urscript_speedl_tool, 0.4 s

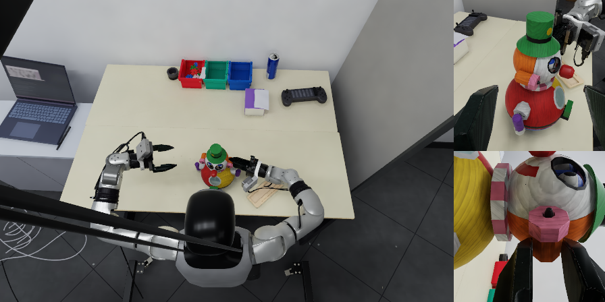R 2 879 420, -94 1 34, -1 -100 0, 20. L -201 792 398, 94 24 24, 25 -2 -97, 64. Camera 1058, -2 88 47, 100 2 0

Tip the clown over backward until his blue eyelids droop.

speedl(in_tool([0.000, 0.000, 0.000, 0.00, 0.00, 0.00]), a=5) # right
rq_move(255) # right
speedl(in_tool([-0.002, -0.003, -0.014, 0.05, -0.05, -0.01]), a=5) # left
rq_move(60) # left
